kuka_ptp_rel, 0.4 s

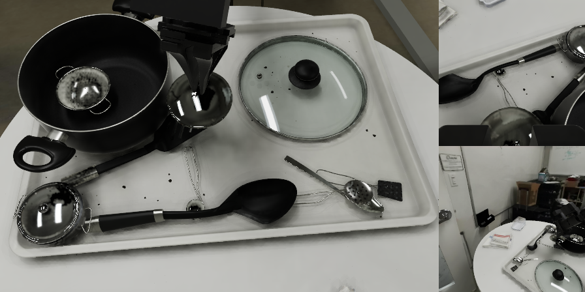R joints -1 150 118 -20 9 12, 604 -30 149, 61 -17 -78, -27 -96 0, 8. Camera 901 0 539, -45 0 -89, 0 100 -1

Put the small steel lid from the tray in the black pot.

PTP_REL {A1 -4.36, A2 -2.54, A3 -0.61, A4 -5.26, A5 -1.33, A6 -1.27}
GRIP(0.0)
